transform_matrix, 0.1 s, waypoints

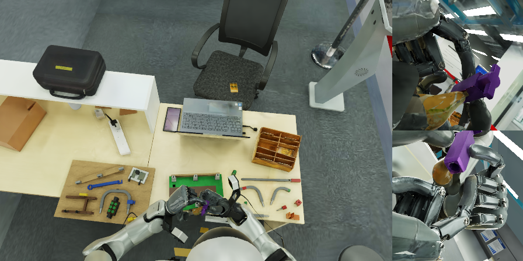R 281 5 329, -47 40 79, 63 78 -2, 35, tips 26 107 127, 18 148 136, 2 107 74, -19 110 78, -39 109 74. L 268 11 339, 1 -98 -20, -63 15 -77, 15, tips 56 -118 110, 56 -141 128, 28 -105 68, 7 -114 72, -12 -119 68. Camera 74 43 1320, 46 1 -89, 5 -100 1
right matrix: 0.618 0.631 -0.468 0.281 -0.490 0.776 0.398 0.005 0.614 -0.017 0.789 0.329; gripper: 0.035; thumb: 0.026 0.107 0.127; index: 0.018 0.148 0.136; middle: 0.002 0.107 0.074; ring: -0.019 0.110 0.078; little: -0.039 0.109 0.074
left matrix: -0.780 -0.625 0.009 0.268 -0.134 0.153 -0.979 0.011 0.611 -0.765 -0.203 0.339; gripper: 0.015; thumb: 0.056 -0.118 0.110; index: 0.056 -0.141 0.128; middle: 0.028 -0.105 0.068; ring: 0.007 -0.114 0.072; little: -0.012 -0.119 0.068

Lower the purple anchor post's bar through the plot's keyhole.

right matrix: 0.619 0.631 -0.468 0.281 -0.494 0.776 0.393 0.005 0.611 -0.012 0.792 0.329; gripper: 0.000; thumb: 0.029 0.114 0.123; index: 0.018 0.137 0.133
left matrix: -0.780 -0.626 0.006 0.269 -0.128 0.150 -0.980 0.011 0.613 -0.765 -0.197 0.339; gripper: 0.000
